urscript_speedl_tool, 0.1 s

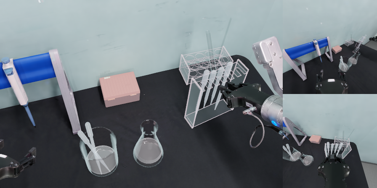R 210 574 460, -39 50 77, 89 0 45, 16. L -265 575 296, 22 51 83, 97 0 -26, 68. Camera 799, 0 79 61, 100 0 0

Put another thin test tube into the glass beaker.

speedl(in_tool([0.169, 0.124, 0.022, 0.00, 0.00, 0.00]), a=5) # right
rq_move(194) # right
speedl(in_tool([0.000, 0.000, 0.000, 0.00, 0.00, 0.00]), a=5) # left
rq_move(0) # left
